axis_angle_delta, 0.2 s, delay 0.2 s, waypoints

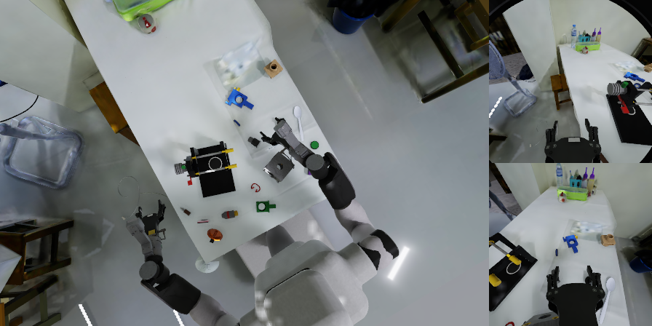R 469 -218 144, 80 13 -59, 16 -99 0, 70. L 466 324 138, 77 -20 -61, -26 -97 0, 70. Camera 352 -34 1318, 5 -2 -100, -55 -84 -1

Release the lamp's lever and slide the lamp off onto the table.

left position: 0.4 -1.2 0.1; rotation: 0.41 -0.72 -0.56 12.0; gripper: 5.6
